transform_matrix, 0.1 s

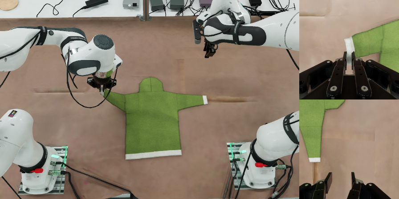R 482 -304 231, -1 0 -100, 100 -2 -1, 43. L 297 226 199, 3 19 -98, 0 -98 -19, 12. Camera -233 20 1125, 45 -2 -89, -3 -100 1
right matrix: 0.018 1.000 -0.010 0.482 1.000 -0.018 0.002 -0.304 0.002 -0.010 -1.000 0.231; gripper: 0.043
left matrix: 1.000 0.002 0.027 0.297 -0.003 -0.982 0.190 0.226 0.027 -0.190 -0.981 0.199; gripper: 0.012

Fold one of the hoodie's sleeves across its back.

left matrix: 0.998 0.009 0.056 0.301 -0.007 -0.957 0.289 0.175 0.056 -0.289 -0.956 0.209; gripper: 0.000
